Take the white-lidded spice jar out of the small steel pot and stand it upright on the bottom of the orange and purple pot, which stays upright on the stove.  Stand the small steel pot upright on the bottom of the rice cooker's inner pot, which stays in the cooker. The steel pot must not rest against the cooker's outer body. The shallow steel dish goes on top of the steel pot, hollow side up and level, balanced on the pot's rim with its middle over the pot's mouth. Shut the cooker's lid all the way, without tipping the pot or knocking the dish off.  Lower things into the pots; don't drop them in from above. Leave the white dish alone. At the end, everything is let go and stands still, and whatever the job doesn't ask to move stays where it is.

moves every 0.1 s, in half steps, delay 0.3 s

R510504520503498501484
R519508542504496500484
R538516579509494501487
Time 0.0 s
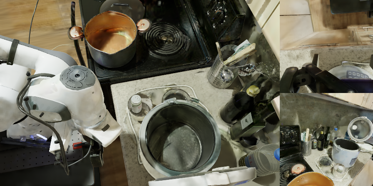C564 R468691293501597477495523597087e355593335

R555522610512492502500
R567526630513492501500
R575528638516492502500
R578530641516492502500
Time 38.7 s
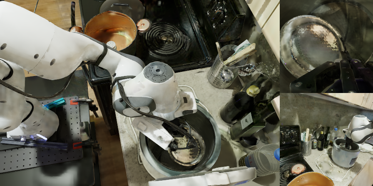C564 R528706311520596482428527564002e412587331

hold
hold
R501500502500498500521
R501500502500498500521
R500498500500498500520
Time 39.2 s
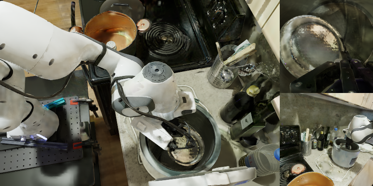C564 R527706311520596482428527564002e412586331

R504496499500500500510
R499472503
R494450507
R488422509
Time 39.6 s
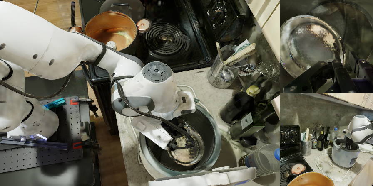C564 R527706312519597482428526564023e411586331

R480404510
R478382494502510499500
R476370477502516499500
R473350459503526497500
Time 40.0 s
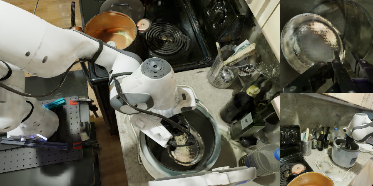C564 R527701313521596483428527564024e407586331

R472338447505532496500
R472330442506536493500
R474328441506538493500
R475330443507538495500
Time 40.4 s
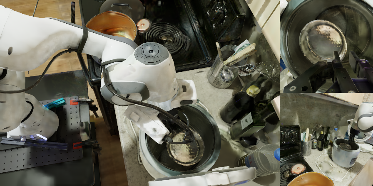C564 R524682309522596482434528570024e396584329

R476332445509538494500
R482336440509538494500
R485342435510540494500
R494358416511540496500
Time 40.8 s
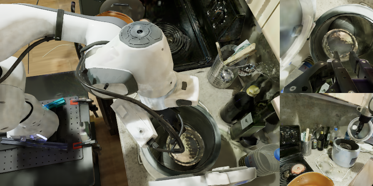C564 R520655299524595480450530581024e386585328

R501370400513542495500
R512400390511538496500
R523426385512534497500
R530458408511526500500
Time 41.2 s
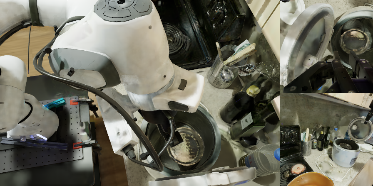C564 R516631286526594477469531590024e383585328

R533478431510520503500
R531492464506512504500
R525498488506506504500
R520500503506502504500
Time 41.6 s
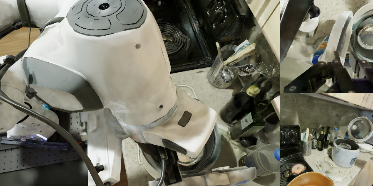C564 R516618269526593476486529595024e388584327

R514500507506500504500
R512502508506500504500
R510502509506500504500
R511502506505500502500
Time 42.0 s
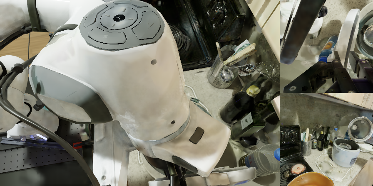C564 R518618265525593475489529595024e393584327

R510502503
R505502502
hold
hold
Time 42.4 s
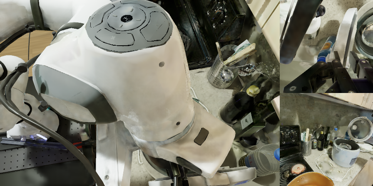C564 R519618266524594477490526596024e395584327

hold
hold
hold
hold
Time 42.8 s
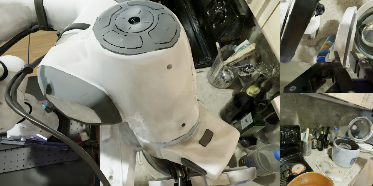C564 R520618266524594477490526596024e396585327

hold
hold
hold
hold
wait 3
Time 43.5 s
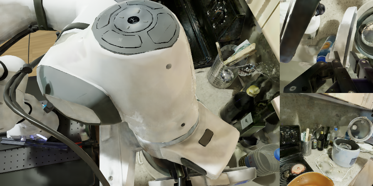C564 R520618266524594477489526596024e396585327

R498504501
R501514497501500502540
R504524494500500500540
R504532490500500500540
R509536486499500498540
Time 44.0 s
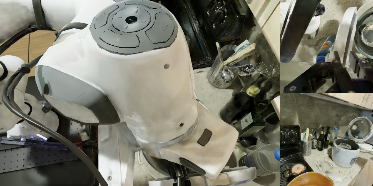C564 R519618266524594477489526596025e396585327

R513538484499500496540
R517542484499500496532
R520562485498500494522
R524580484498500494513
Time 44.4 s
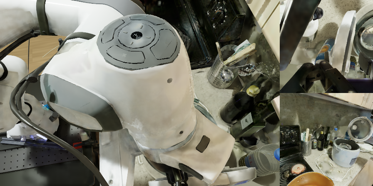C564 R518622265522595478489525596060e396585326

R520576507493500494500
R513564532491500495500
R506528562487502494500
R498496587484504493500
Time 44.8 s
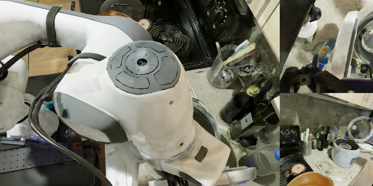C564 R520632265522595479488524596087e395585326

R493486600477504492500
R490490605475506493500
R487510607470506495500
R487526607467508498500
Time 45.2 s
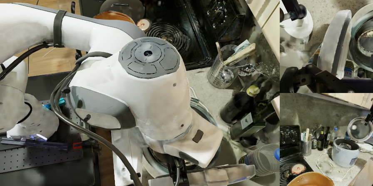C564 R520638273521595475486528595087e392584327

R487546607463508500500
R487562607461510500500
R486576600459512499500
R485584592457512500500
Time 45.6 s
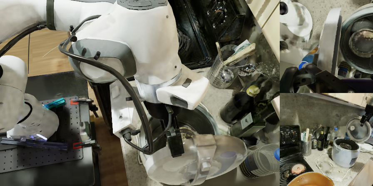C564 R519640290521590463487541590087e386584330

R486592579457512500500
R492598570457514500500
R497596553461514499500
R505586539464512497500
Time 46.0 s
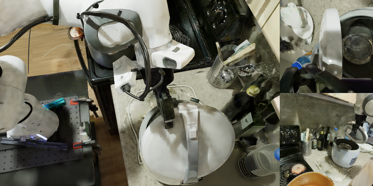C564 R516652308518582445487557581087e386584334

R512574523468512496500
R516564513471510497500
R517552506474510495500
R519544503476508494500
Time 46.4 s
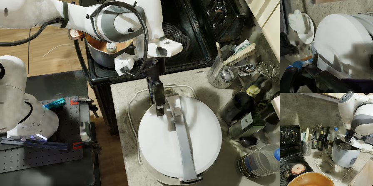C564 R513668319513571431488570571087e392584338

R518540508480508493500
R517538515483506494500
R515526526487506494500
R515526537491504495500
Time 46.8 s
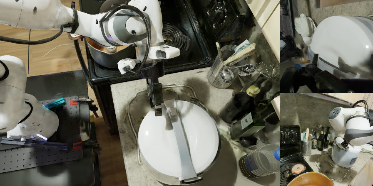C564 R512677320510563423490577563087e401585339

R515526548496504495500
R513520553498504494500
R511492565498504494500
R508468574500504494500
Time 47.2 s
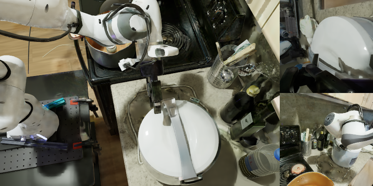C564 R512680323510558419491581558087e405585341

R506460575500506496500
R506460569500506496500
R508474546500506496500
R510488526501506497500
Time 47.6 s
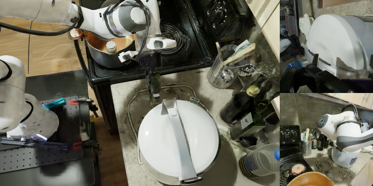C564 R511679332511557419490582557087e407586342

R512500513501506497500
R513504506
R513504506
R513502506
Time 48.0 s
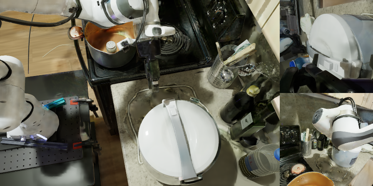C564 R511675338511557419491582556087e407586343

R511502506
R508502503
R503502503
hold
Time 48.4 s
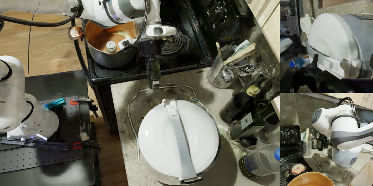C564 R512675338510557419492582557087e408586343

hold
hold
hold
hold
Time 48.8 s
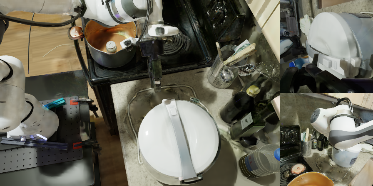C564 R513675339509557419494582557087e410586344

hold
hold
hold
hold
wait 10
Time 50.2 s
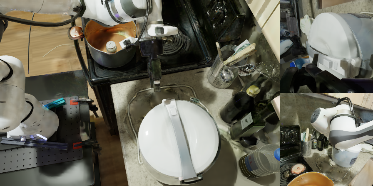C564 R512675339509557419494582557087e409586344

done
